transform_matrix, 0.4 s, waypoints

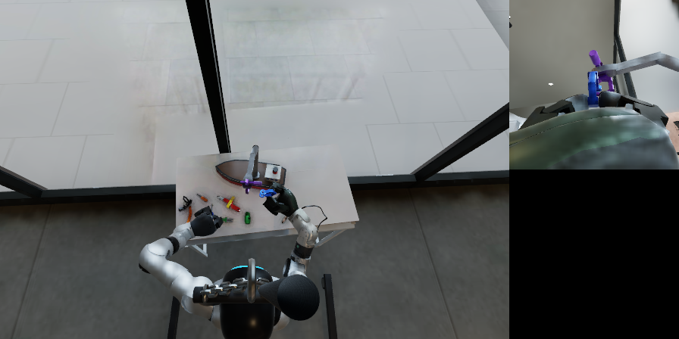R 307 -70 284, -1 66 75, 98 14 -11, 10, tips -28 78 129, -22 89 127, -57 44 58. L 295 155 70, 55 -8 -83, -4 -100 7, 16, tips 22 67 120, 22 86 124, 50 34 46. Camera 26 -8 1100, 42 -2 -91, -2 -100 1
right matrix: 0.181 0.983 -0.011 0.307 -0.737 0.143 0.660 -0.070 0.651 -0.111 0.751 0.284; gripper: 0.010; thumb: -0.028 0.078 0.129; index: -0.022 0.089 0.127; middle: -0.057 0.044 0.058
left matrix: 0.832 -0.038 0.554 0.295 0.005 -0.997 -0.076 0.155 0.555 0.066 -0.829 0.070; gripper: 0.016; thumb: 0.022 0.067 0.120; index: 0.022 0.086 0.124; middle: 0.050 0.034 0.046

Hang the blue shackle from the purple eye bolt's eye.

right matrix: -0.009 0.998 0.060 0.308 -0.696 -0.049 0.716 -0.064 0.718 -0.036 0.696 0.302; gripper: 0.000; thumb: -0.028 0.077 0.129
left matrix: 0.884 0.130 0.449 0.307 0.120 -0.991 0.051 0.193 0.452 0.008 -0.892 0.045; gripper: 0.000
